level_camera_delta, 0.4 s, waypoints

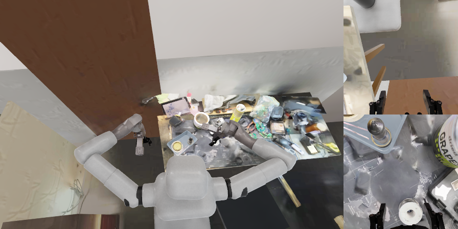R 265 1267 487, -24 97 10, 39 0 92, 70. L -221 1217 438, 0 99 -14, -100 -1 -4, 68. Camera 1344, -2 87 48, 100 2 0

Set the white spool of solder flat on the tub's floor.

R547503497500510498501 L500500500500500500499
